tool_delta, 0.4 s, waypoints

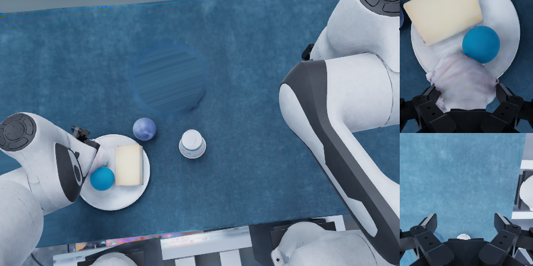R 223 694 235, 3 100 -4, 17 -4 -98, 85. L -307 917 141, 0 100 1, -35 1 -94, 85. Camera 994, 0 97 22, 100 0 0

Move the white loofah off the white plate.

L499498504499501500500
